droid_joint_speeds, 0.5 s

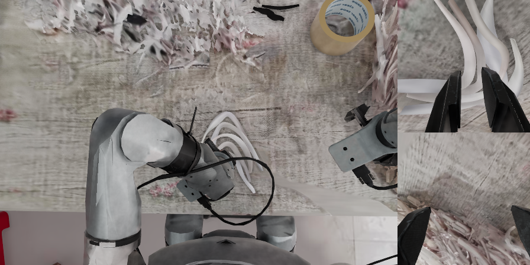R joints -87 -95 100 -15 7 -7 63, 219 -252 105, -1 0 -100, 87 50 -1, 79. L joints -113 17 -129 -27 34 -5 -46, 187 15 22, 25 -1 -97, 75 64 18, 17. Camera 155 -3 704, 13 9 -99, 1 -100 -9

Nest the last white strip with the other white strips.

[0.00, 0.00, 0.00, 0.00, 0.00, 0.00, 0.00, 0.02, -0.24, 0.15, 0.12, -0.12, -0.15, -0.15, 0.02, 0.81]
